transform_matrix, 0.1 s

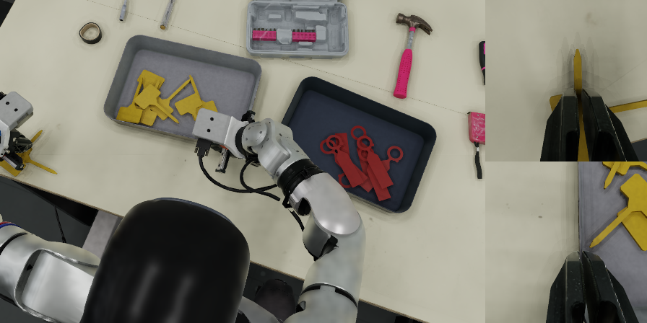R 305 85 37, 5 64 -77, 99 5 11, 3. L 206 411 24, 33 -11 -94, -34 -94 0, 5. Camera 15 -63 925, 29 9 -95, 30 -95 0
right matrix: -0.102 0.993 0.052 0.305 0.768 0.046 0.639 0.085 0.632 0.106 -0.768 0.037; gripper: 0.003
left matrix: 0.881 -0.340 0.329 0.206 -0.320 -0.940 -0.115 0.411 0.348 -0.004 -0.938 0.024; gripper: 0.005

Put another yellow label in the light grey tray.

right matrix: -0.102 0.993 0.052 0.305 0.768 0.046 0.639 0.085 0.632 0.105 -0.768 0.037; gripper: 0.000
left matrix: 0.870 -0.344 0.353 0.218 -0.319 -0.939 -0.129 0.400 0.376 0.000 -0.927 0.051; gripper: 0.000
